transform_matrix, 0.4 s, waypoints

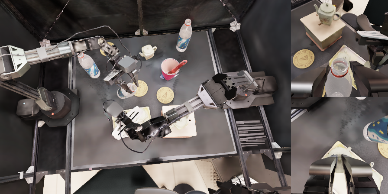R -110 140 153, 46 44 -77, 70 -72 1, 6. L -12 63 243, -60 -42 -68, -67 73 14, 35. Camera -273 28 933, 30 -2 -95, -10 -100 -1
right matrix: 0.547 0.698 0.463 -0.110 0.540 -0.716 0.442 0.140 0.640 0.008 -0.769 0.153; gripper: 0.006
left matrix: -0.434 -0.671 -0.601 -0.012 -0.541 0.728 -0.421 0.063 0.720 0.143 -0.679 0.243; gripper: 0.035

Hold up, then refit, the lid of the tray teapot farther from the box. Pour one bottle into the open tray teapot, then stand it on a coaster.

right matrix: 0.545 0.704 0.455 -0.108 0.542 -0.710 0.449 0.151 0.640 0.002 -0.769 0.131; gripper: 0.000
left matrix: -0.317 -0.682 -0.659 0.008 -0.315 0.731 -0.605 -0.064 0.895 0.016 -0.447 0.256; gripper: 0.000
